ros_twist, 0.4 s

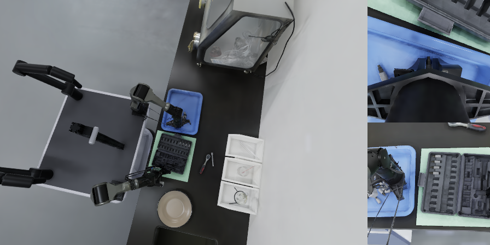R 262 -81 55, 11 38 -92, 99 5 14, 0. L 309 220 22, 3 -12 -99, -94 -33 1, 11. Camera 400 -88 1337, -4 25 -97, 98 20 1

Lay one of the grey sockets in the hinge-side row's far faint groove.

right_twist: {linear: {x: 0.009, y: 0.007, z: -0.010}, angular: {x: 0.00, y: 0.04, z: -0.02}}
right_gripper: {position: 0.000}
left_twist: {linear: {x: 0.016, y: -0.030, z: 0.086}, angular: {x: 0.05, y: -0.31, z: -0.63}}
left_gripper: {position: 0.004}
